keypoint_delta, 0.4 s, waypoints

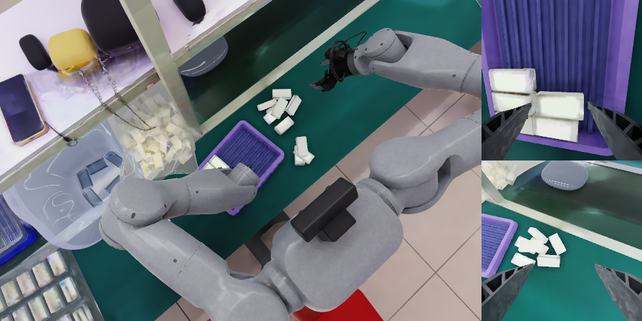R 252 898 504, -48 84 24, 46 1 89, 82. L -38 1052 163, -14 98 16, 74 21 -63, 78. Camera 1089, 0 97 23, 100 0 0

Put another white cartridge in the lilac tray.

L498500501497499503503501496
